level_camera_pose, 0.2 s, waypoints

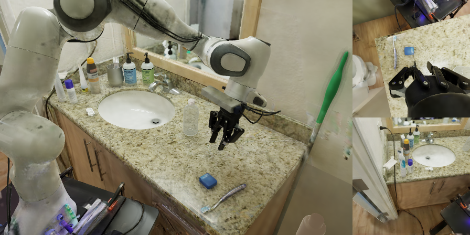R 135 543 647, -32 92 -22, -53 2 85, 42. Camera 650, 0 56 83, 100 0 0
R534636412468592478447502585042

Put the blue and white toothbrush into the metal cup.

R540637406464591478447500585043
